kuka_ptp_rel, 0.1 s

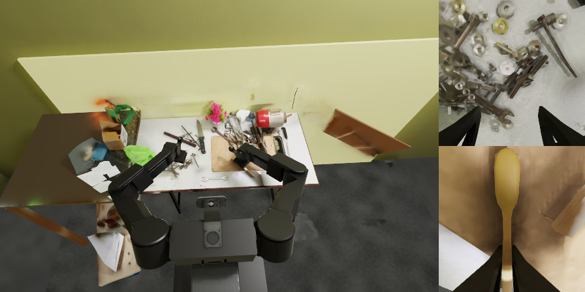R joints -62 27 85 -66 -70 2 73, 512 -168 21, 0 0 -100, 68 -74 0, 10. L joints 58 -33 -70 78 67 25 -75, 533 199 84, 16 -6 -99, -28 -96 1, 59. Camera -195 -30 1263, 57 0 -82, -4 -100 -2

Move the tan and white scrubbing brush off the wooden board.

R: PTP_REL {A1 -0.83, A2 0.44, A3 0.01, A4 -1.47, A5 -0.27, A6 -0.72, A7 1.03}
R: GRIP(3.1)
L: PTP_REL {A1 0.15, A2 0.07, A3 -0.01, A4 -0.16, A5 0.20, A6 0.01, A7 0.11}
L: GRIP(60.3)
